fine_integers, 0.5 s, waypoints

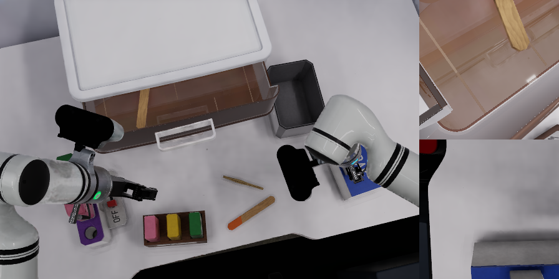R 305 -290 101, 5 -37 -93, 99 12 0, 59. L 326 131 169, 8 -28 -96, -51 -83 21, 63. Camera 159 27 978, 27 -6 -96, -21 -98 0
30462,-29000,10105,18803,21207,-3590,5855,32612,13146,16943,27752,-7519,2194,6260

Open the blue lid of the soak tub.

30170,-28822,7298,18799,21214,-3597,4779,32612,13146,16943,27752,-7519,2194,6260
